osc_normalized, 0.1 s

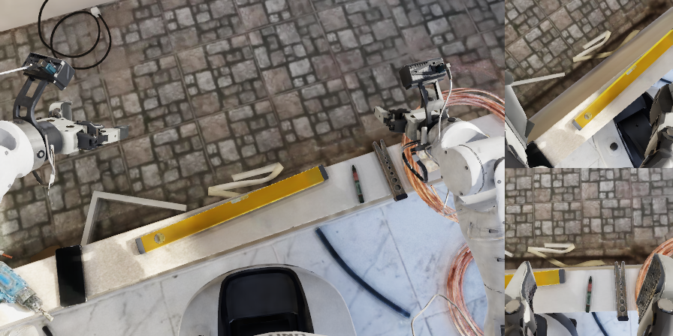R 494 -314 371, 72 13 -68, 16 -99 -2, 94. L 490 265 446, 48 -40 -78, -41 -89 20, 107. Camera 225 15 1099, 23 -2 -97, -11 -99 0

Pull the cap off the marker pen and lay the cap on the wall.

[-0.021, 0.012, -0.087, -0.007, 0.046, -0.005, -0.47, -0.023, -0.025, -0.069, -0.015, 0.031, -0.009, -0.77]
